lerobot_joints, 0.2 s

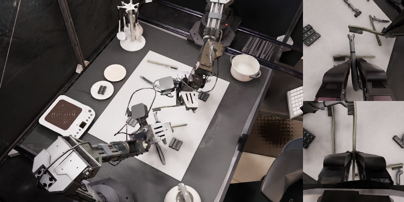R joints 14 28 -10 -20 70 72, -49 20 94, 27 13 -95, 62 -78 7, 3. L joints -14 -9 64 -57 -19 2, -23 131 70, 6 -72 -69, -75 -49 45, 8. Camera -244 589 989, 27 -49 -83, -88 -48 0
{"right_j1.pos": 13.6, "right_j2.pos": 27.6, "right_j3.pos": -9.7, "right_j4.pos": -19.5, "right_j5.pos": 70.0, "right_j6.pos": 71.6, "right_grip.pos": 5, "left_j1.pos": -14.4, "left_j2.pos": -9.3, "left_j3.pos": 64.4, "left_j4.pos": -56.5, "left_j5.pos": -19.1, "left_j6.pos": 2.1, "left_grip.pos": 14}

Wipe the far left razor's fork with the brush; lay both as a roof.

{"right_j1.pos": 12.7, "right_j2.pos": 29.0, "right_j3.pos": -11.5, "right_j4.pos": -19.4, "right_j5.pos": 69.9, "right_j6.pos": 71.0, "right_grip.pos": 0, "left_j1.pos": -14.3, "left_j2.pos": -9.3, "left_j3.pos": 64.4, "left_j4.pos": -56.7, "left_j5.pos": -19.0, "left_j6.pos": 2.2, "left_grip.pos": 0}
